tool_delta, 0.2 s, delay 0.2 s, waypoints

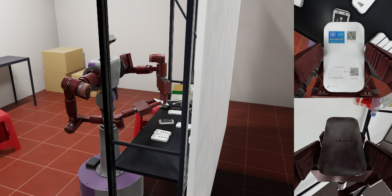R 75 640 1675, 93 -27 26, -27 2 96, 62. L 112 634 1685, 1 100 0, 26 0 -97, 62. Camera 816, 0 34 94, 100 0 0

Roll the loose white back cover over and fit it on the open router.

R500500500500501500496 L500500500500500500494
